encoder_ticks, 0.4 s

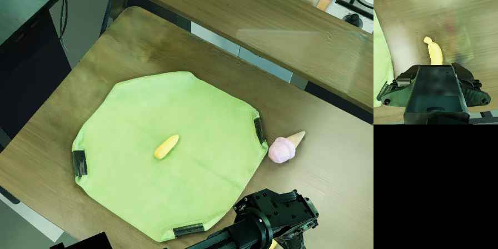R joints -29 19 12 0 60 -19, 294 -165 46, -1 2 -100, -18 -98 -2, 45. Camera 105 -140 756, 36 23 -91, 55 -84 0
1719,2261,2183,2047,2733,1833,45

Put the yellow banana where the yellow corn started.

1723,2274,2193,2046,2708,1836,46
